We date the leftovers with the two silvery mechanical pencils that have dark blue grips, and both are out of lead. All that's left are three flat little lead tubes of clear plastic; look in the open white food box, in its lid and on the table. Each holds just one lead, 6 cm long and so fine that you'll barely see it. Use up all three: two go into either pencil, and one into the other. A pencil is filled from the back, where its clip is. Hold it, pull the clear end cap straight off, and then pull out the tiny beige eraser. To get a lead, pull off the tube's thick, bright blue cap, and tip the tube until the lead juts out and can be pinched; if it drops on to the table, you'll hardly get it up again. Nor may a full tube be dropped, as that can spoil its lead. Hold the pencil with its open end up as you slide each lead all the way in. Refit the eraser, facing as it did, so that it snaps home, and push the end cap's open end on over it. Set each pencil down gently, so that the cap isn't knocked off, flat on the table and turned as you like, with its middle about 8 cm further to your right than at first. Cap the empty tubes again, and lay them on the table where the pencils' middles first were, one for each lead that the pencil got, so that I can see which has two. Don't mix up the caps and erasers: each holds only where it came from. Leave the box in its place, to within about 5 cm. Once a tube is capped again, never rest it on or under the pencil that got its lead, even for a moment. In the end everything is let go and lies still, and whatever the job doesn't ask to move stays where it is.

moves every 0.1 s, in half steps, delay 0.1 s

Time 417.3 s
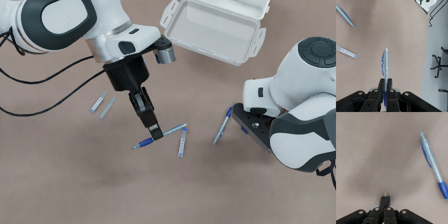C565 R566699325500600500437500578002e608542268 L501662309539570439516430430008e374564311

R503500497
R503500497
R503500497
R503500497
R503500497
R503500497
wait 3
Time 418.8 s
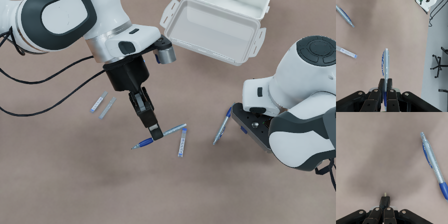C565 R566699324500600499437501578002e608542268 L501662309539570439516430430008e374564311

R503486500
R501486502
R501486502
R501486502
R501486502
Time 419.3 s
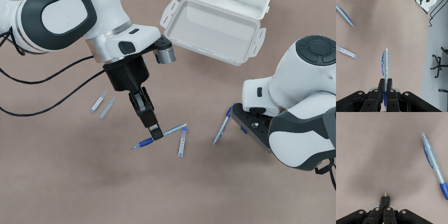C565 R567699324501600499437502578002e608542268 L501662309539570439516430430008e374564311

R501486502
R498486501
R497486500
R497490497
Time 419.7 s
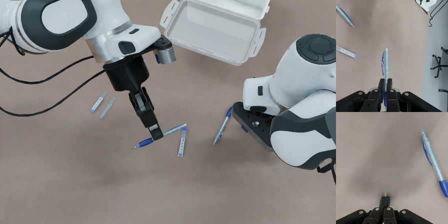C565 R567698325501600499437501578002e609541268 L501662309539570439516430430008e374564311

R499494496
R500498494
R503502495
R503502495
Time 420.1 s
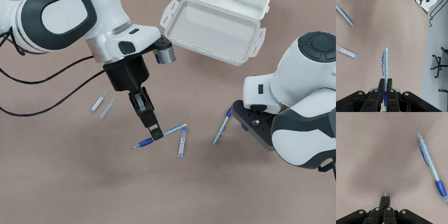C565 R566697325500600499437501578002e610541267 L501662309539570439516430430008e374564311

hold
hold
hold
hold
